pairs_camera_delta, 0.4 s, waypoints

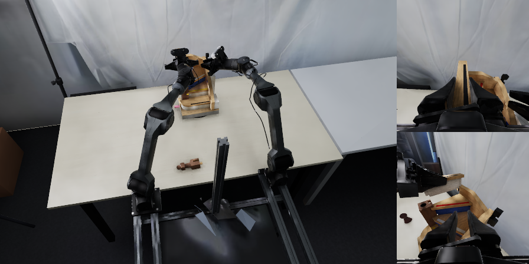R 32 -354 1426, -85 -15 51, 43 -75 50, 21. L -93 -366 1386, -19 -56 81, 98 -17 11, 26. Camera 1146, 0 -63 -78

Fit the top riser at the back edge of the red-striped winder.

R: position x=+0 y=+0 z=+0 grip=+1 | L: position x=-4 y=-2 z=+0 rotation rx=+0.2 ry=-0.5 rz=-0.3 grip=-13
